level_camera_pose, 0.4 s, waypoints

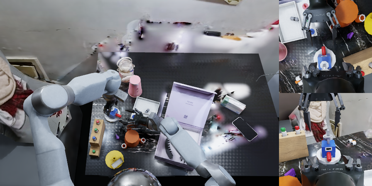R -79 1285 569, -84 39 38, 42 2 91, 74. L -134 1222 575, -3 100 0, -49 -2 -87, 74. Camera 1344, 1 87 49, 100 -1 0
R480821392416539538542502591074 L466805394497600500451498413074

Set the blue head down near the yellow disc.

R480821392416538538542502591075 L466808398495600502456500410075
